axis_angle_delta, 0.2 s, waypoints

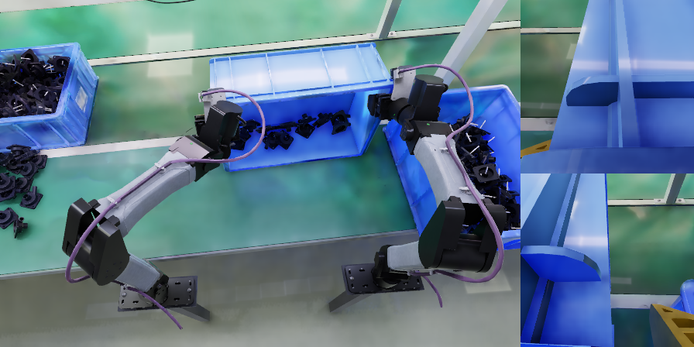R 431 -345 263, 88 7 -47, 7 -100 -1, 52. L 395 110 268, 89 6 -46, 7 -100 -1, 53. Camera -151 18 938, 48 -1 -88, -6 -100 -2

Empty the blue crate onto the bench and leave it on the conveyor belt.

right position: 0.0 0.2 0.0; rotation: -0.47 -0.24 0.85 0.6; gripper: 0.0
left position: 0.0 0.0 -0.1; rotation: -0.01 0.86 -0.52 0.5; gripper: 0.0
